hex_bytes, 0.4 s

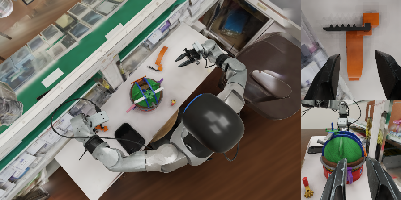R 125 760 360, -87 -5 -49, -49 -1 87, 21. L -265 854 80, 1 100 0, 50 0 -86, 41. Camera 919, 0 97 24, 100 0 0

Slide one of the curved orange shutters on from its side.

800800800800800800BED7F77F684D80580F7DA819
